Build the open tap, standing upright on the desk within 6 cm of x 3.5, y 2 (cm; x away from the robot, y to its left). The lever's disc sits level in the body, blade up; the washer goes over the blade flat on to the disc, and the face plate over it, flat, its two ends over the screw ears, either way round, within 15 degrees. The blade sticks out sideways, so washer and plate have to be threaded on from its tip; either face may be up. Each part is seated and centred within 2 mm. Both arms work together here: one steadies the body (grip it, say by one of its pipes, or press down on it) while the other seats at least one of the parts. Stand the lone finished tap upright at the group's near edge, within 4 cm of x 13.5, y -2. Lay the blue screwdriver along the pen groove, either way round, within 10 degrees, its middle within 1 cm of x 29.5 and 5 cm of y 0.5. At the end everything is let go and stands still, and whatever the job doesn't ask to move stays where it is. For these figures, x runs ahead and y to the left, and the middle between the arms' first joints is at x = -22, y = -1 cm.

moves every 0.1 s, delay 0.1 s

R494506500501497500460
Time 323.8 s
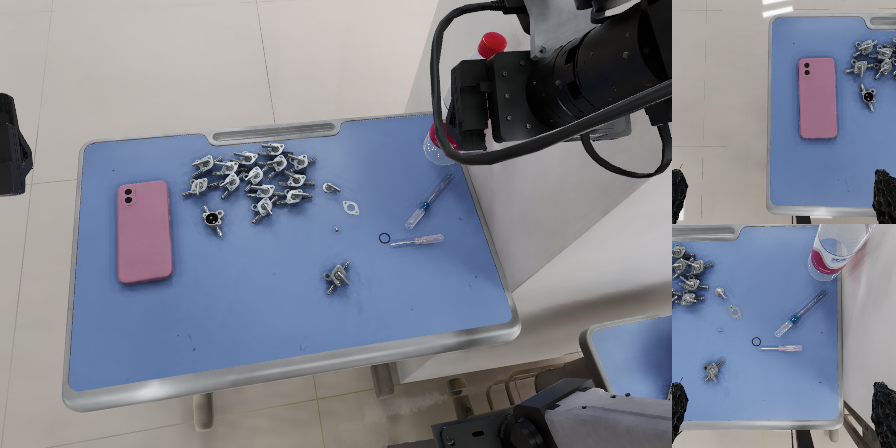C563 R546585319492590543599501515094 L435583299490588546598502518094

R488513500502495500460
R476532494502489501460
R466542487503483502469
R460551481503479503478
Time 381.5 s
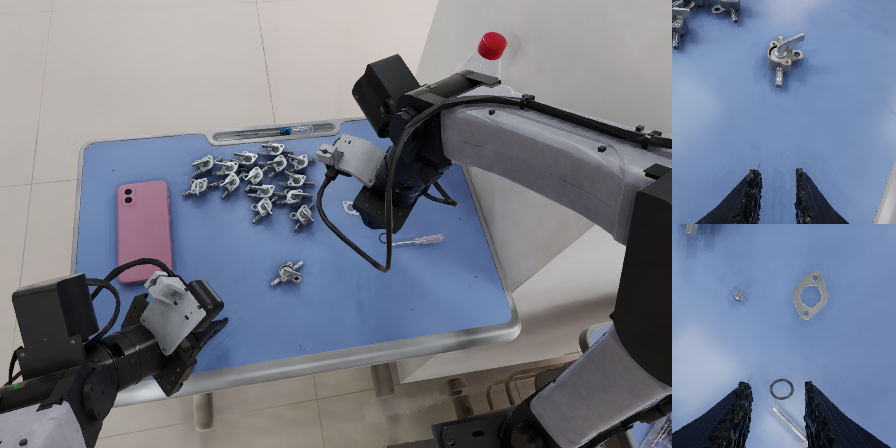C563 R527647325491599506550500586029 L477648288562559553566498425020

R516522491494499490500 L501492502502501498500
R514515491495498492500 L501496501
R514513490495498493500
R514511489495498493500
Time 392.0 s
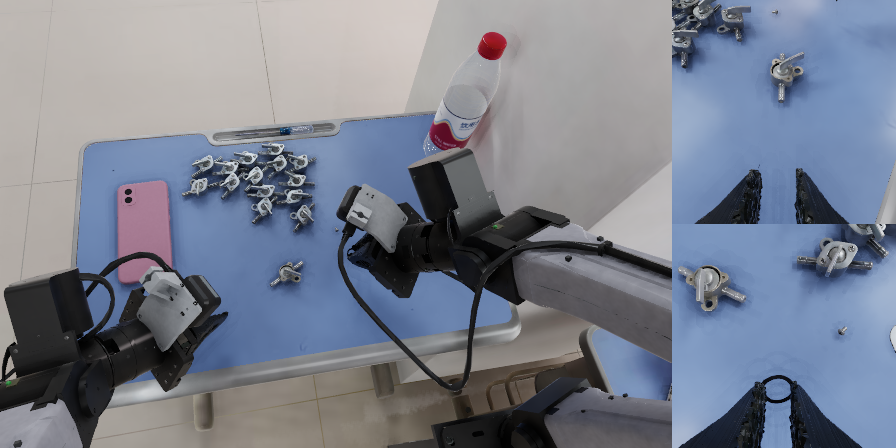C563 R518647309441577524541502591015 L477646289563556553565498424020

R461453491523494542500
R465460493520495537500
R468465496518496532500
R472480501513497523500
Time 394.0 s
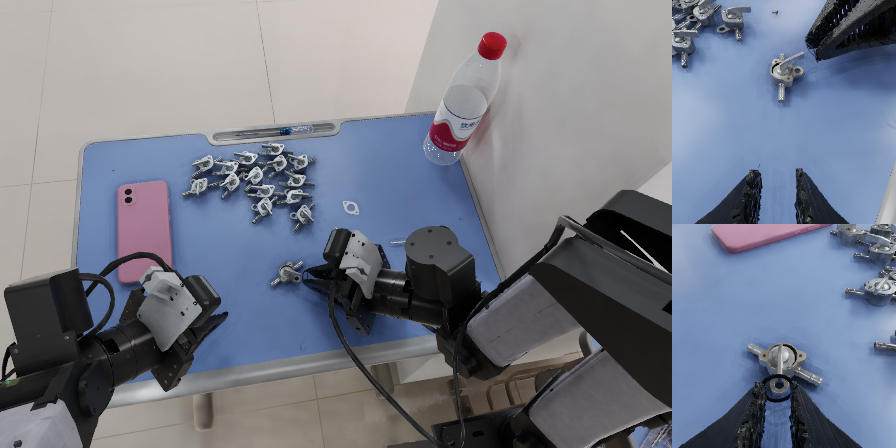C563 R503650303414542530534502594015 L477646289563556553565498424020

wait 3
R500502501
R500502501
R499503501
R498505501
R497506502
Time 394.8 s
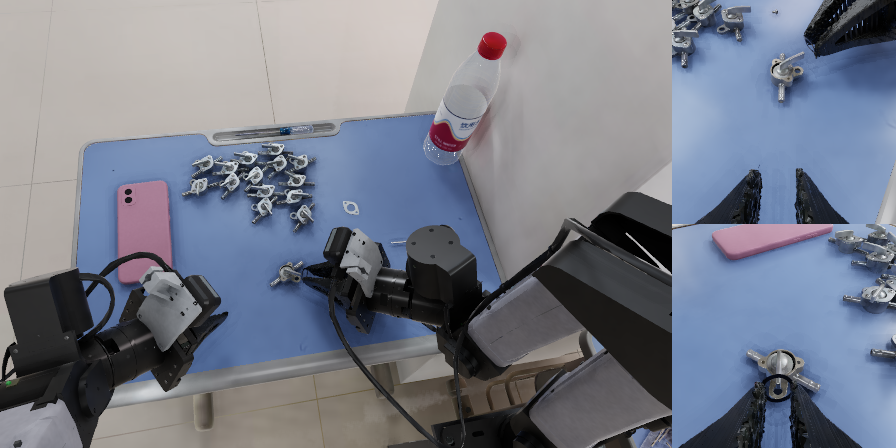C563 R503649303414541530534501594015 L477646289563556553565498424020

R497507502
R496505502
R496503502
R496502502
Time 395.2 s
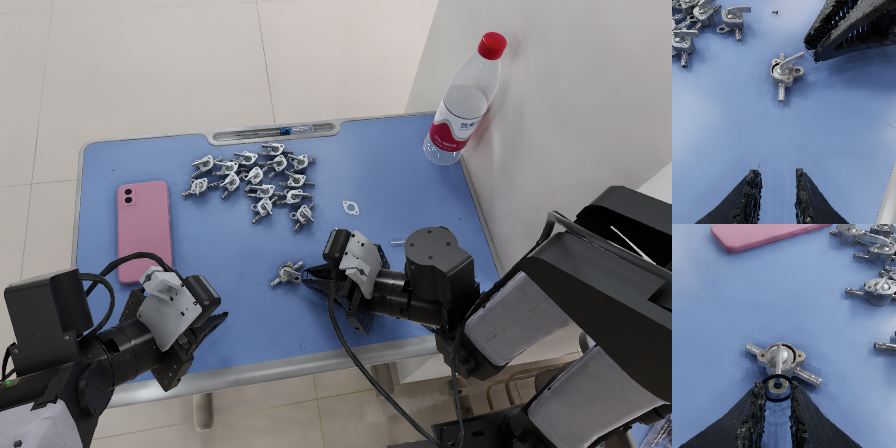C563 R503651303414542530534502594015 L477646289563556553565498424020

R496502502
R496502502
R497502502
R497502502
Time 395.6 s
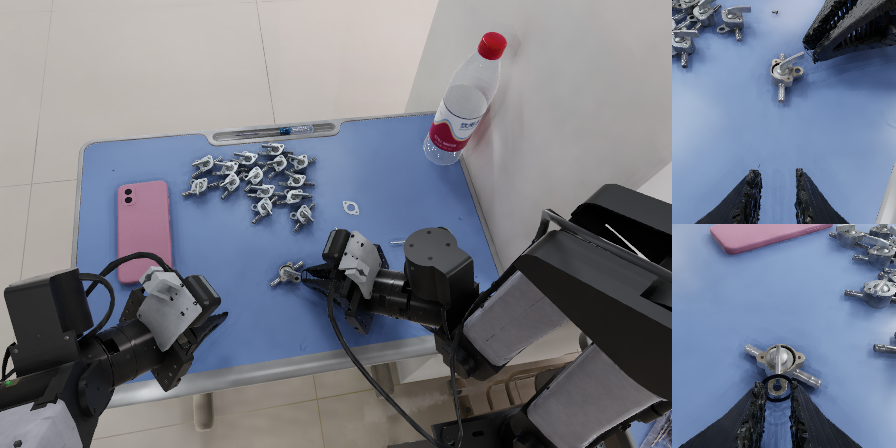C563 R503651304414541530534501594015 L477646289563556553565498424020

R497501501
hold
hold
hold
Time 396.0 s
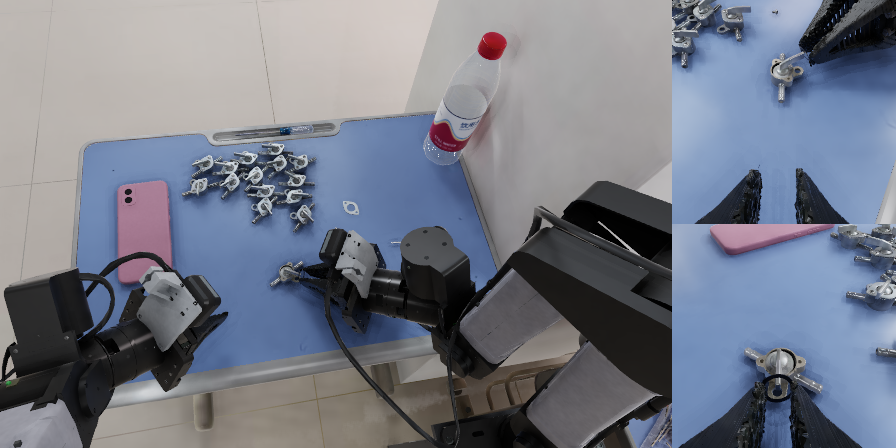C563 R502651304414541530533501594015 L477646289563556553565498424020

hold
R500501501
hold
R498501502
R496501502
R495501502
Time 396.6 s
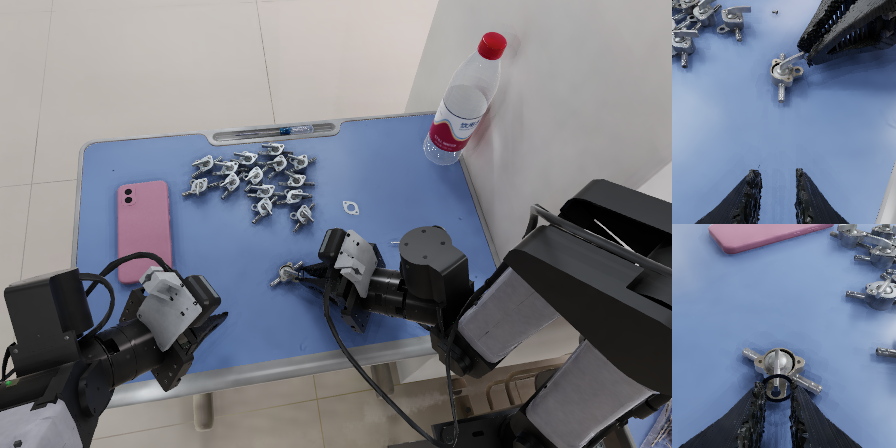C563 R502652304414541530533501594015 L477646289563556553565498424020

R495501501
R496501501
R497500501
R498500501
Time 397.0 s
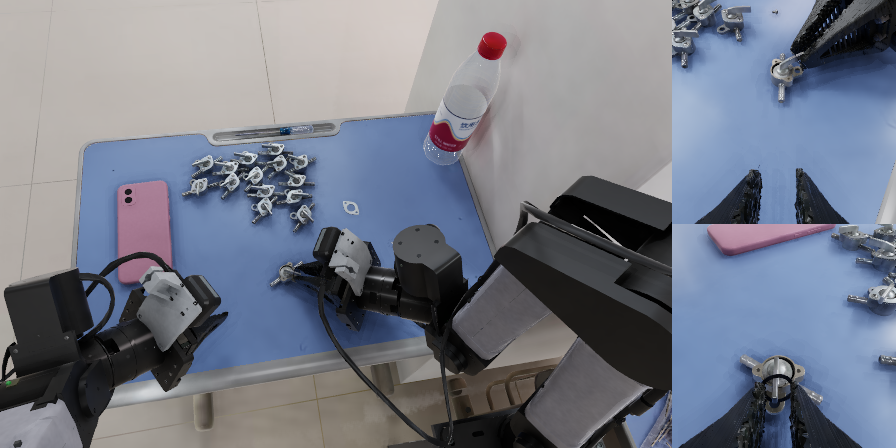C563 R500652305414541530533500594015 L477646289563556553565498424020

hold
hold
hold
hold
R499501499499501501500
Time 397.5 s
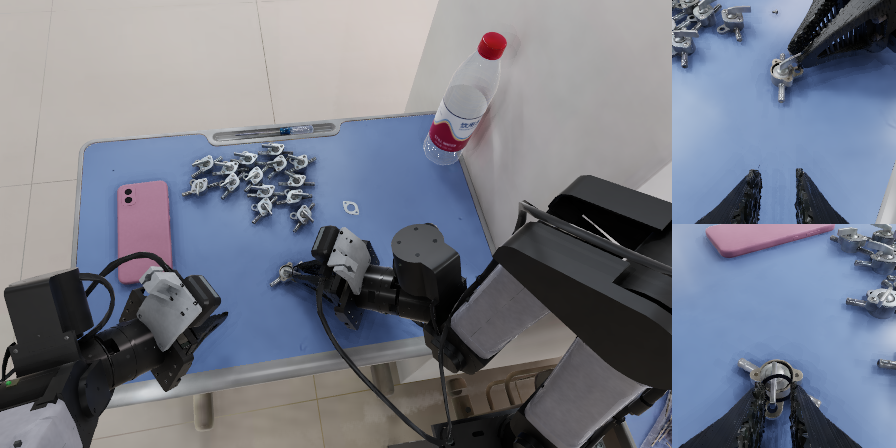C563 R500652305414541530533500594015 L477646289563556553565498424020

R499500499
R498499500
R498497500
R496497501
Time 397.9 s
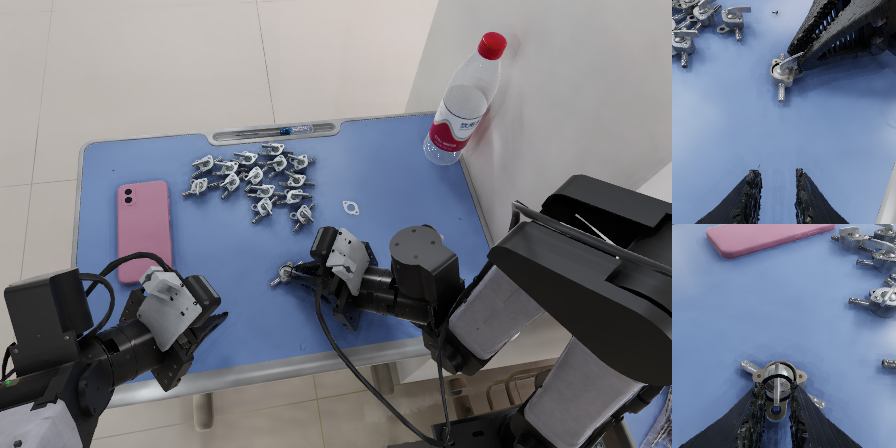C563 R499652305414541530534501594015 L477646289563556553565498424020

R495497502501500501500
R495499502
R496501502
R497502501
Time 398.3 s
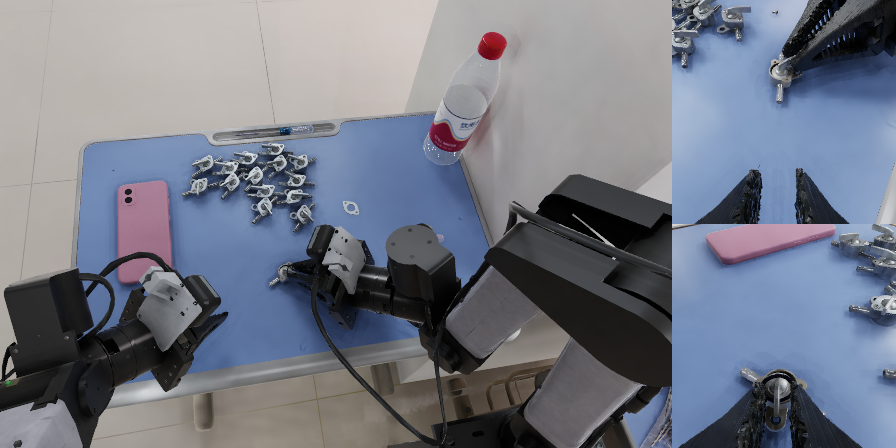C563 R498651305414540530534501594015 L477646289563556553565498424020

R497502501
R499501501
hold
hold
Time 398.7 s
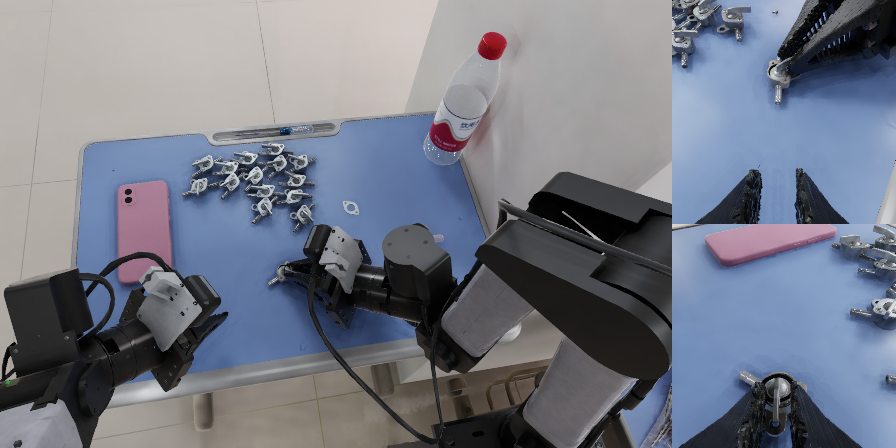C563 R497652306413539531534501594015 L477646289563556553565498424020

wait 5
R499501500
R498502501500501500500
R498501501
R497501500
hold
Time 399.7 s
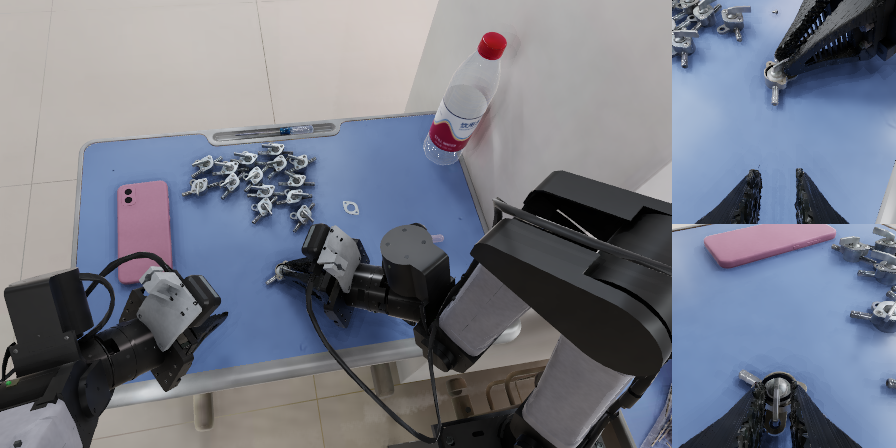C563 R496652306413539531534501594015 L477646289563556553565498424020

hold
hold
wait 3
R500500499
R500499500
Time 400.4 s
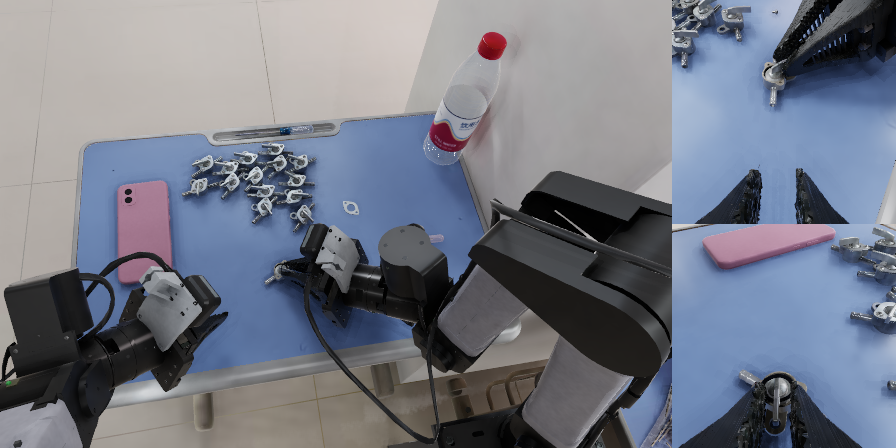C563 R496652306413539531534501594015 L477646289563556553565498424020

R500498500500500501500
R499499500
R498499501
R498499501
R498499501
hold
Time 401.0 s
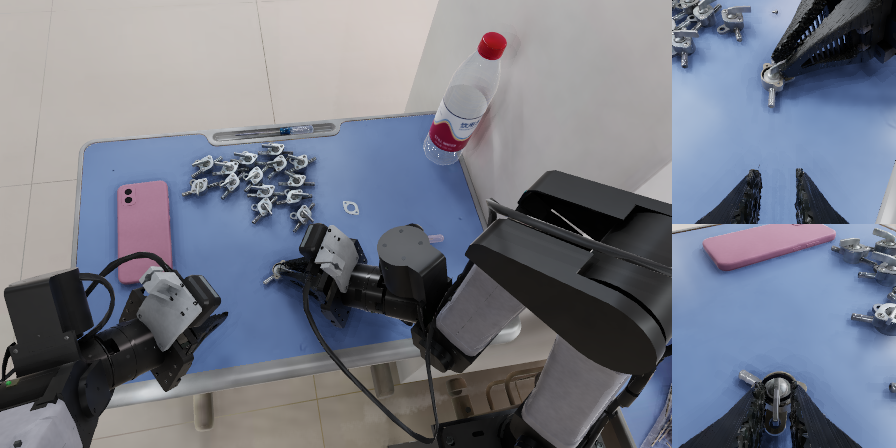C563 R495652306413539531534501594015 L477646289563556553565498424020

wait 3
R499498501
R499498501
R499497501501500501500
R499497501
R499497501
R499497500
R500497500
R500497501
R500497501
R500497501
R500497501
R500498501
R500498501
R500498501
R500498501
R500498501
R500498501
R500498501
R500498501
R500498501
hold
R499499500
hold
R498499500
R498500500
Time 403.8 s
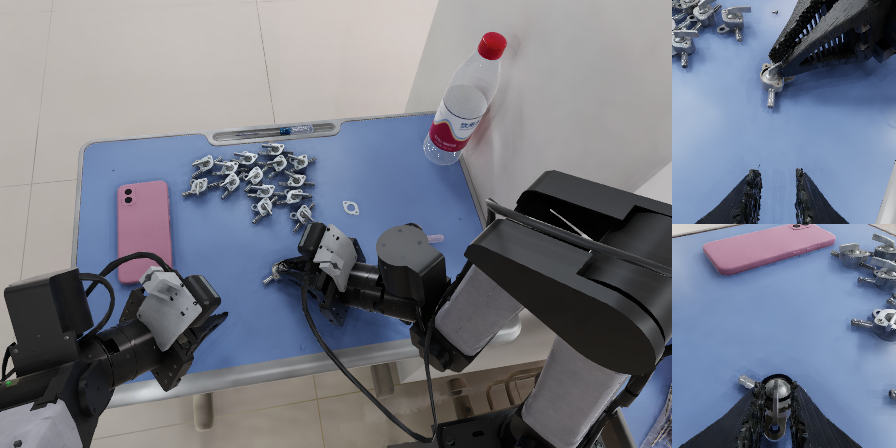C563 R495651306413538532534501594015 L477646289563556553565498424020

R498500500
hold
R498500500
R498500499
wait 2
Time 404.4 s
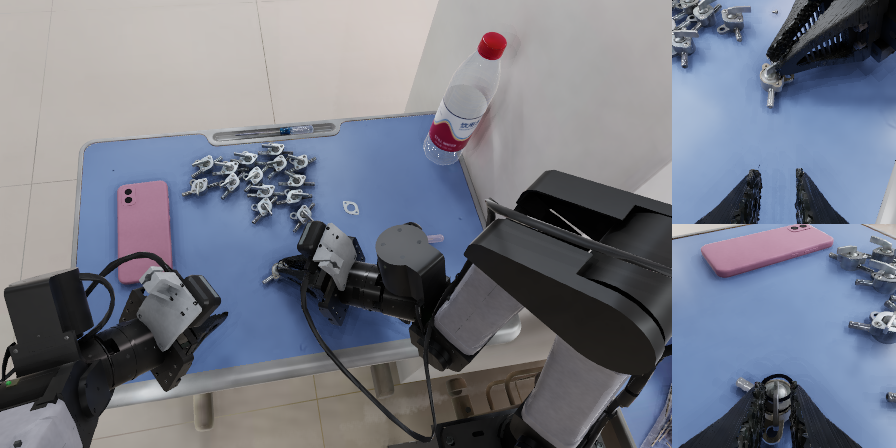C563 R495651307413537532535500594015 L477646289563556553565498424020

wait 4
R500502500
R500503500
R500503500
R500503500
R500504500
R500504500
R501504500
R501503500
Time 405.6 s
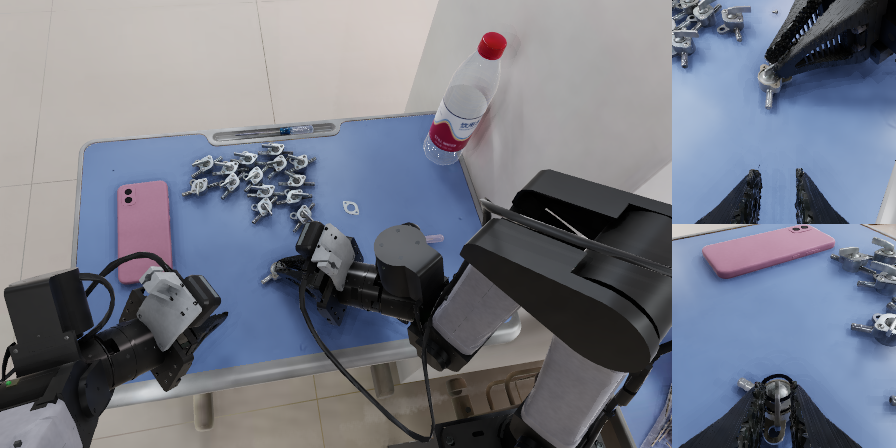C563 R494651307413537532534500594015 L477646289563556553565498424020

R501503499
R501503499
R501503499
R501503499
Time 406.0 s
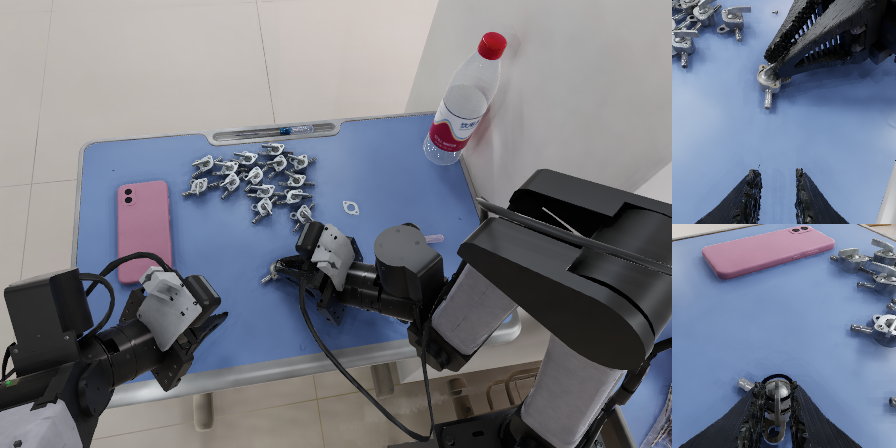C563 R494651307413537532534500594015 L477646289563556553565498424020

R501502499
R501502499
R501502499
R501502499
R501502499
R501502499
R501502499
R501502499
R501502499
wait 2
R501500500500500500514
